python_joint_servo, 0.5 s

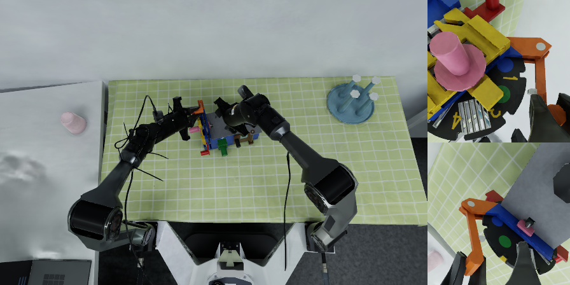R joints 38 107 -96 12 57 76, 355 13 192, 23 40 -89, -64 -62 -45, 41. L joints -14 86 -53 -78 24 -34, 389 107 200, 63 -57 -53, 70 13 70, 16. Camera -4 -1 999, 33 5 -94, 0 -100 -6
right.servo_j([0.656, 1.874, -1.667, 0.212, 0.988, 1.325])
right.gripper.move(0.041)
left.servo_j([-0.244, 1.508, -0.930, -1.355, 0.420, -0.586])
left.gripper.move(0.016)

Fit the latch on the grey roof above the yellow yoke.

left.servo_j([-0.254, 1.504, -0.912, -1.389, 0.411, -0.557])
left.gripper.move(0.028)
